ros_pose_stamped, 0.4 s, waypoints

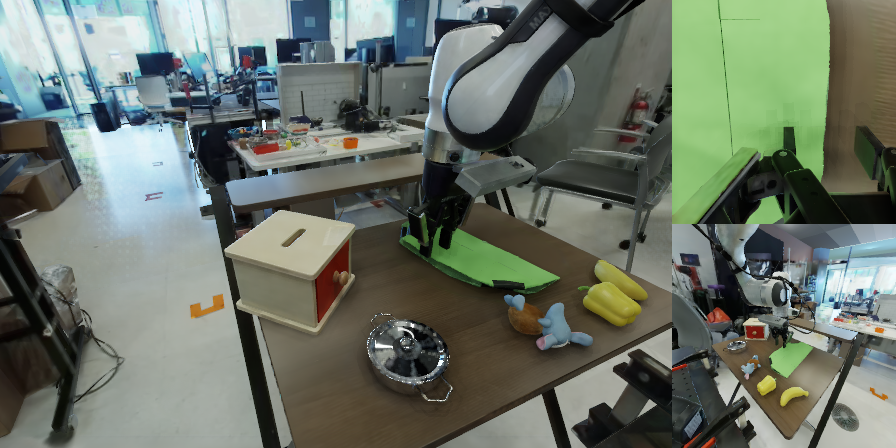R 679 107 39, 2 1 -100, -21 98 0, 48. Camera 260 455 357, 83 -31 -46, -36 -93 -3
pose: {position: {x: 0.6790, y: 0.1069, z: 0.0386}, orientation: {x: -0.106, y: 0.994, z: 0.003, w: 0.009}}
gripper: {position: 0.0480}

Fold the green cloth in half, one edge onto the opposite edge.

pose: {position: {x: 0.6552, y: 0.0828, z: 0.1397}, orientation: {x: -0.109, y: 0.994, z: -0.002, w: 0.004}}
gripper: {position: 0.0888}
